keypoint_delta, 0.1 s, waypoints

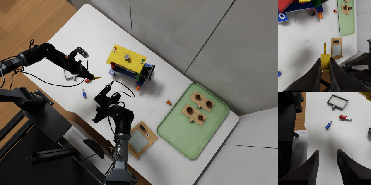R -180 965 156, -54 78 31, 63 13 76, 32. L -231 943 286, 67 69 -29, 50 -70 -51, 14. Camera 1191, 0 98 22, 100 0 0

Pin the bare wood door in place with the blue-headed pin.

R473526524519519488536524483 L498507524494511513501493487
